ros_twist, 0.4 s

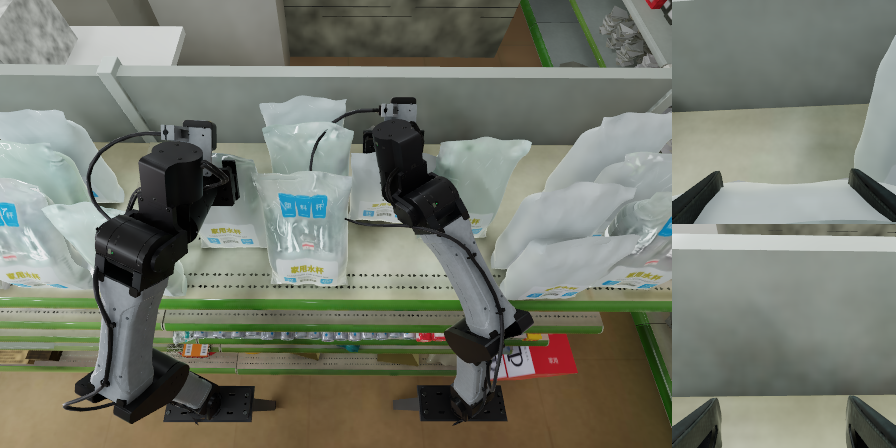R 477 -104 444, 94 -3 -34, -2 -100 4, 62. L 371 216 483, 89 2 -46, 0 -100 -5, 61. Camera -7 7 988, 45 -1 -89, 0 -100 1

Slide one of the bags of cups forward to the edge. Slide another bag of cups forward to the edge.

right_twist: {linear: {x: 0.000, y: 0.000, z: -0.001}, angular: {x: 0.00, y: 0.00, z: -0.01}}
right_gripper: {position: 0.062}
left_twist: {linear: {x: 0.000, y: 0.002, z: -0.001}, angular: {x: 0.00, y: 0.00, z: 0.00}}
left_gripper: {position: 0.061}
